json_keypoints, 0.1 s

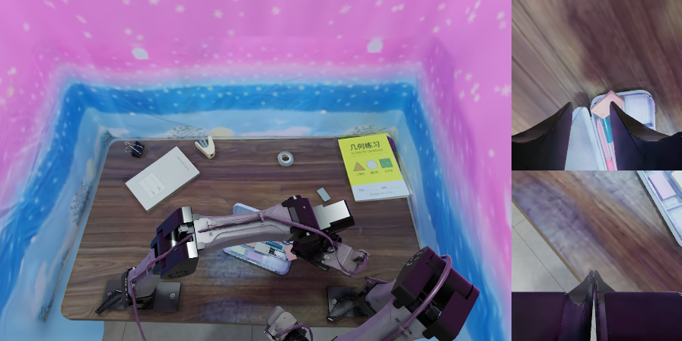R -54 -44 57, 61 67 -42, 75 -66 3, 0. L 119 -151 86, -13 -34 -93, -86 51 -7, 36. Camera -90 -18 891, 49 2 -87, 3 -100 -1
{"right": {"points": [-127.3, -124.3, 107.2, -61.4, -37.1, 56.7, -46.5, -50.3, 57.3]}, "left": {"points": [134.9, -109.3, 198.0, 95.1, -136.2, 84.5, 143.3, -165.1, 88.4]}}

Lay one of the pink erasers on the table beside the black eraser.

{"right": {"points": [-134.6, -121.6, 111.0, -72.5, -33.9, 56.7, -57.1, -46.5, 57.5]}, "left": {"points": [125.2, -110.5, 197.9, 86.8, -114.5, 80.5, 120.7, -163.3, 86.2]}}
